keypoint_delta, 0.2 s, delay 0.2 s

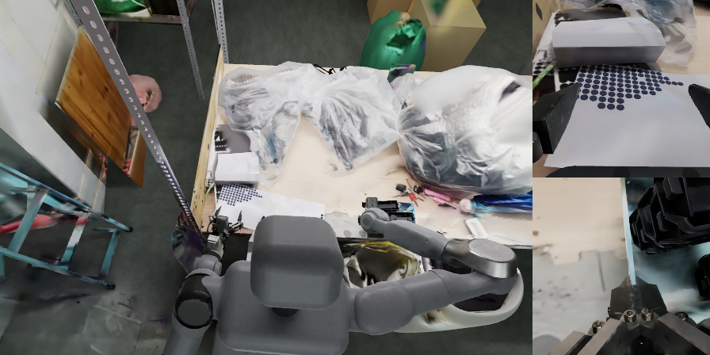R 476 1237 539, 24 88 40, 97 -23 -8, 3. L -132 1162 552, 20 28 94, 98 2 -22, 88. Camera 1282, 1 85 52, 100 -2 0

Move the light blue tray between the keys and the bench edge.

R553498494504500501495502502
